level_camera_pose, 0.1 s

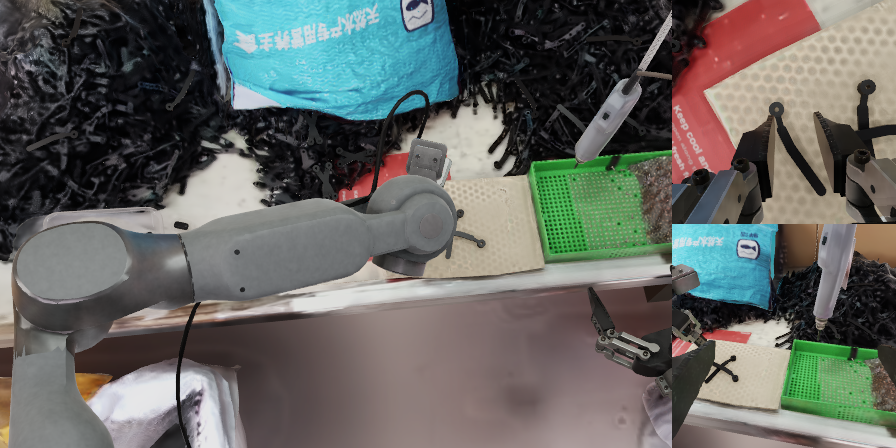R 339 911 319, -26 26 93, 96 -1 27, 100. L 119 1091 480, 12 91 40, 96 0 -29, 25. Camera 1143, 0 92 39, 100 0 0
R585728330474526593596499527100 L530773370512591540596500471025

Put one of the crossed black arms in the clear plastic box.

L531771369519590539590500456025
